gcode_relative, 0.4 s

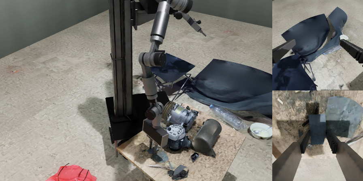R -61 -565 41, -6 3 -100, 45 -89 -5, 32. L 585 399 285, 73 2 -68, 1 -100 -3, 92. Base. Camera -390 -1744 1281, 16 81 -56, 98 -19 0

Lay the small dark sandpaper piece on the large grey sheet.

T1 G91 G1 X19.5 Y-22.4 Z-1.5 A1.7 B-2.0 C0.0 S27.5
